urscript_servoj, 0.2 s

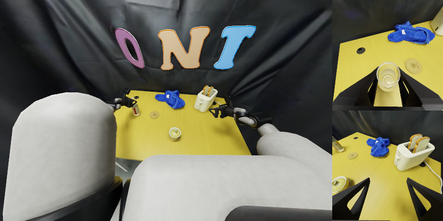R joints 22 54 22 -132 44 37 -18, 526 -280 231, 78 36 -50, 42 -91 0, 89. L joints -25 25 3 -54 7 7 -48, 681 343 161, 73 -44 -52, -52 -86 0, 42. Torso joints 703. Base. Camera 62 61 682, 70 0 -72, 1 -100 0
servoj([0.3763, 0.9413, 0.3870, -2.3045, 0.7706, 0.6515, -0.3085]) # right
rq_move(2) # right
servoj([-0.4313, 0.4438, 0.0495, -0.9411, 0.1227, 0.1272, -0.8371]) # left
rq_move(135) # left
set_torso([0.703])
set_base([0.000, 0.000, 0.0000])

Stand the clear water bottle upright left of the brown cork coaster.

servoj([-0.4681, 0.4012, 0.0842, -0.8395, 0.0674, 0.0704, -0.8570]) # left
rq_move(255) # left
set_base([0.000, 0.000, -0.0006])
